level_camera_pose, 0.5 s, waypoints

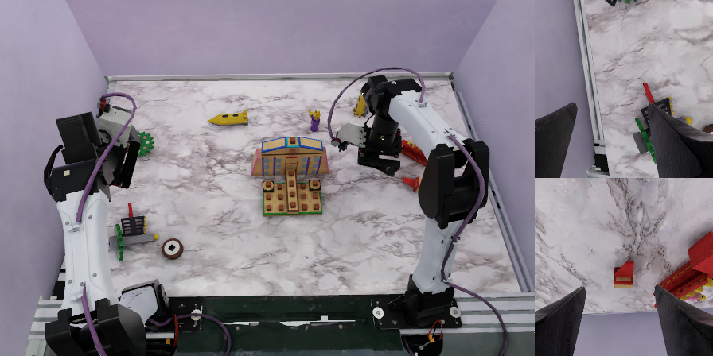R 321 845 531, 7 100 -5, 18 4 98, 64. L -350 722 440, -18 71 68, 93 34 -10, 65. Camera 944, 0 87 50, 100 0 0
R580711383507600495518504598064 L412680360482571568593534490065

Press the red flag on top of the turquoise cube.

R596714380524597495519501598065 L413680360481571568593535490065
